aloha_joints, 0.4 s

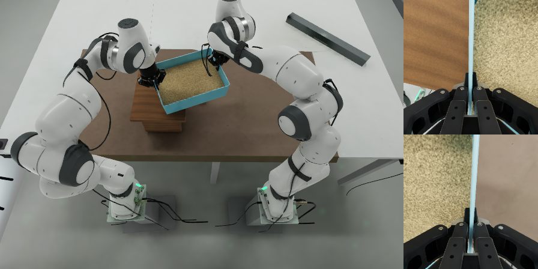R joints 18 8 14 -88 2 96 9, 505 -75 305, -3 6 -100, 41 -91 -7, 5. L joints -18 -26 -7 -125 -8 102 -42, 385 214 300, 1 -11 -99, 37 -92 10, 5. Camera -292 -6 1159, 45 1 -89, 1 -100 0
[-0.322, -0.456, -0.126, -2.190, -0.148, 1.776, -0.729, 0.06, 0.309, 0.139, 0.241, -1.539, 0.027, 1.678, 0.151, 0.06]

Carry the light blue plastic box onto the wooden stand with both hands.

[-0.296, -0.418, -0.001, -2.147, -0.069, 1.757, -0.405, 0.00, 0.385, 0.162, 0.275, -1.522, 0.020, 1.708, 0.492, 0.00]
